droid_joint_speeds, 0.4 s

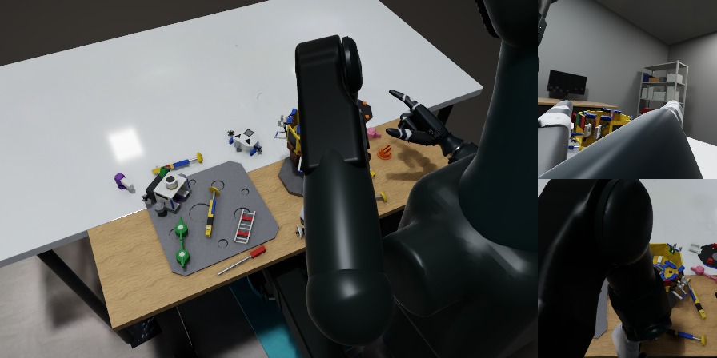R joints -1 -20 -2 -19 -1 -3 8, 406 -191 226, 56 75 36, 77 -63 12, 96, tips -20 14 210, -14 127 207, -28 67 143, -46 80 131, -69 89 130. L joints -113 -5 -142 -10 138 -17 37, 340 20 49, 48 -20 -85, -53 71 -47, 53, tips 4 55 219, -1 126 214, 16 73 153, 34 84 140, 58 94 142. Camera -140 383 901, 56 -28 -78, -45 -89 0

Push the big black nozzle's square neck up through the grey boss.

[0.00, 0.00, 0.00, 0.00, 0.00, 0.00, 0.00, 0.00, 0.000, 0.000, 0.000, 0.000, 0.000, 0.000, 0.000, 0.000, 0.000, 0.000, 0.000, 0.000, 0.000, 0.000, 0.000, 0.11, -0.04, -0.05, 0.18, 0.05, 0.06, 0.05, 0.38, 0.000, 0.000, 0.000, 0.000, 0.000, 0.000, 0.000, 0.000, 0.000, 0.000, 0.000, 0.000, 0.000, 0.000, 0.000]
